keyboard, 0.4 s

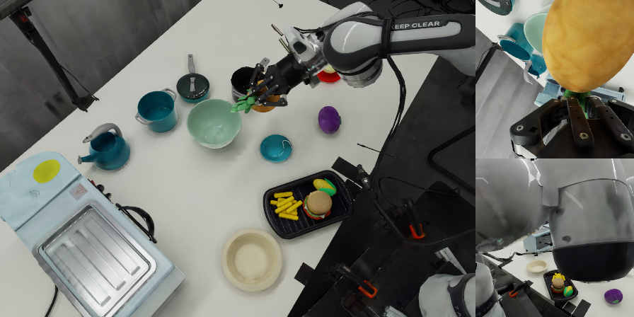R 29 682 514, -77 58 -27, 53 34 -78, 12. Camera 890, 0 89 45, 100 0 0

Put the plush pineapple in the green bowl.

> a45 r7 s6 k3 e2 j2 x12
